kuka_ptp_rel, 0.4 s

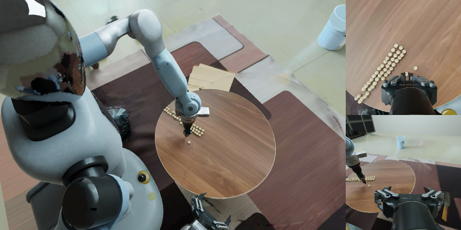R joints -110 77 71 136 18 -33 -38, 307 -323 266, 79 23 -57, 27 -96 -1, 104. L joints -30 -80 109 -81 -144 30 -30, 426 52 26, 0 0 -100, -50 -87 0, 10. Camera 83 -387 1152, 26 44 -86, 86 -51 0

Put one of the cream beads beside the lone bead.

L: PTP_REL {A1 1.15, A2 -0.37, A3 0.09, A4 1.08, A5 0.57, A6 -0.25, A7 0.33}
L: GRIP(4.1)
